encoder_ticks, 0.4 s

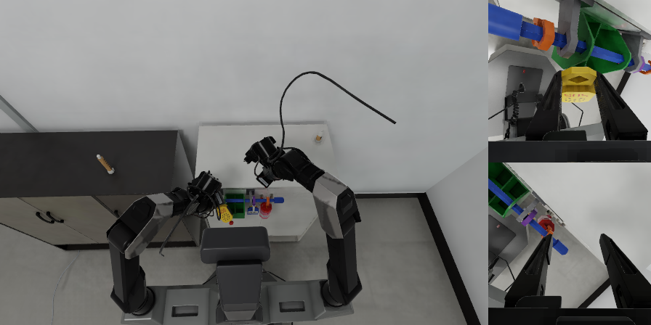R joints 36 116 -108 55 -13 -15, 365 -110 144, 43 10 -90, 69 -68 26, 53. L joints -40 112 -61 10 -1 -60, 303 70 24, 32 -33 -89, 27 -86 42, 32. Camera -81 -7 958, 52 -3 -86, -4 -100 1
2460,3370,817,2679,1902,1882,53,1589,3319,1353,2156,2032,1362,32

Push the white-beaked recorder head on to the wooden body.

2307,3351,887,2598,2026,1827,48,1507,3340,1497,2007,2203,1435,0
